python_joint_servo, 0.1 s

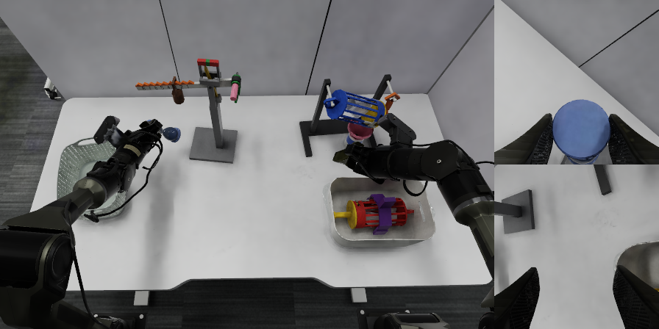R joints -1 79 -58 34 50 -1, 331 -214 221, 45 44 -78, -16 -82 -55, 57. L joints -5 99 -50 6 -16 -48, 467 258 156, 85 -10 -51, 29 -73 62, 41. Camera -1 11 857, 46 0 -89, -1 -100 0
right.servo_j([-0.011, 1.377, -1.018, 0.589, 0.872, -0.012])
right.gripper.move(0.057)
left.servo_j([-0.080, 1.724, -0.864, 0.102, -0.272, -0.845])
left.gripper.move(0.041)

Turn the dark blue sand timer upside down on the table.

right.servo_j([0.035, 1.404, -1.089, 0.705, 0.883, 0.053])
right.gripper.move(0.058)
left.servo_j([-0.138, 1.657, -0.780, 0.135, -0.342, -1.025])
left.gripper.move(0.000)
